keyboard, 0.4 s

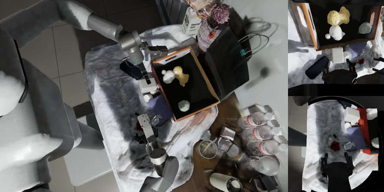R 4 875 98, -20 85 49, 92 -1 38, 72. L 11 859 368, 27 94 -18, 30 -27 -92, 72. Camera 969, 0 96 30, 100 0 0

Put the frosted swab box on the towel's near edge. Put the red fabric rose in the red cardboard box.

R> a7 f27 w14 L> d7 f30 s7 i1 l1
